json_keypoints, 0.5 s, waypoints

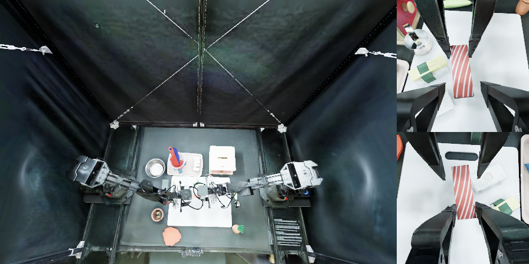R -48 -10 105, -7 68 -73, 100 9 -1, 24. L -57 44 104, 7 -65 -76, -100 -8 -2, 44. Camera -168 8 1127, 44 -1 -90, 2 -100 2
{"right": {"points": [-39.5, -91.4, 192.7, -69.4, -11.5, 105.4, -26.0, -7.6, 105.1]}, "left": {"points": [-64.7, 122.1, 194.2, -88.7, 41.3, 102.9, -24.9, 46.5, 104.1]}}

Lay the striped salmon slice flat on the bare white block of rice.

{"right": {"points": [-52.8, -63.7, 196.1, -65.9, 4.9, 98.0, -46.0, 3.7, 96.5]}, "left": {"points": [-46.1, 194.8, 232.0, -75.8, 110.9, 143.1, -0.3, 117.6, 143.9]}}
